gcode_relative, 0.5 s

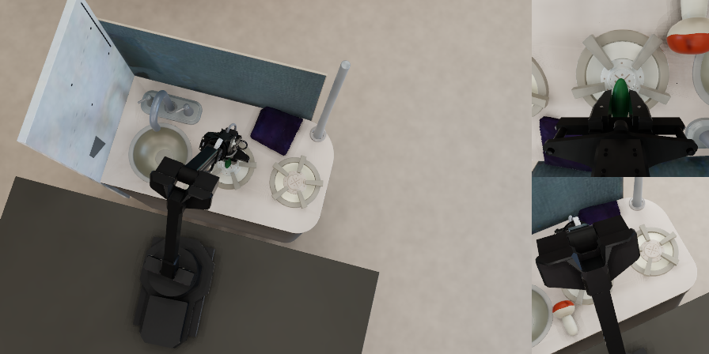R 289 -51 60, -1 0 -100, 11 99 0, 19. Camera 39 -179 1296, 17 3 -98, 19 -98 1

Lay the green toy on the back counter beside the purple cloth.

G91 G1 X11.9 Y0.4 Z0.1 A0.0 B0.3 C0.2 S8.4
